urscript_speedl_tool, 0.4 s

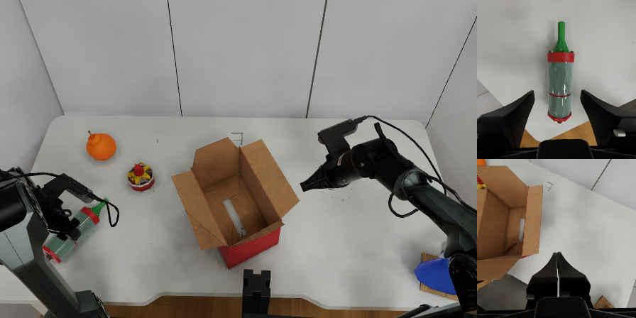R 190 769 547, -21 88 42, 90 0 44, 0. L -428 907 503, 7 99 14, 84 2 -55, 84. Camera 980, 0 79 62, 100 0 0

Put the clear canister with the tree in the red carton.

speedl(in_tool([0.000, 0.000, 0.000, 0.00, 0.00, 0.00]), a=5) # right
rq_move(255) # right
speedl(in_tool([-0.002, -0.001, 0.036, 0.00, 0.00, 0.00]), a=5) # left
rq_move(39) # left
